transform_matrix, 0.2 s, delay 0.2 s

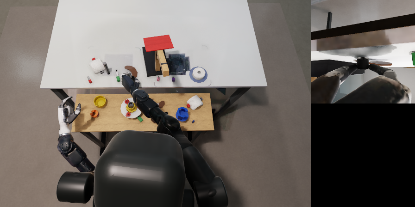R 598 118 19, 84 -21 -50, 24 97 1, 18, tips -1 92 168, 6 135 172, -6 102 117, -26 105 118, -44 107 116. L 385 370 144, 78 -59 22, 57 81 14, 46, tips -6 73 182, -5 140 187, 9 98 122, 27 101 123, 45 104 119. Camera 12 -37 1085, 37 1 -93, 4 -100 0
right matrix: -0.484 0.241 0.841 0.598 0.125 0.971 -0.206 0.118 -0.866 0.005 -0.500 0.019; gripper: 0.018; thumb: -0.001 0.092 0.168; index: 0.006 0.135 0.172; middle: -0.006 0.102 0.117; ring: -0.026 0.105 0.118; little: -0.044 0.107 0.116
left matrix: 0.258 0.568 0.781 0.385 -0.011 0.810 -0.586 0.370 -0.966 0.142 0.216 0.144; gripper: 0.046; thumb: -0.006 0.073 0.182; index: -0.005 0.140 0.187; middle: 0.009 0.098 0.122; ring: 0.027 0.101 0.123; little: 0.045 0.104 0.119

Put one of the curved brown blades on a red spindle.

right matrix: -0.476 0.191 0.858 0.589 0.101 0.982 -0.162 0.118 -0.873 0.010 -0.487 0.055; gripper: 0.000
left matrix: 0.258 0.568 0.781 0.385 -0.010 0.810 -0.586 0.370 -0.966 0.144 0.215 0.144; gripper: 0.052; index: -0.005 0.139 0.187
